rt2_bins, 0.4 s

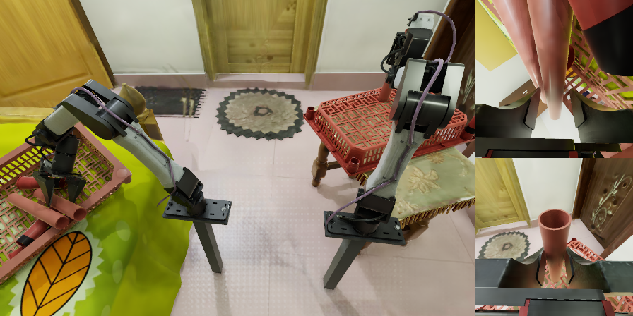R 529 -383 282, 97 -25 1, -25 -97 -1, 33. L -78 639 105, -76 15 -63, 54 -41 -74, 57. Camera -406 2 720, 66 16 -73, 16 -98 -7

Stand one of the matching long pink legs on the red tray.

0 129 128 138 127 121 128 80 127 128 129 129 128 128 215
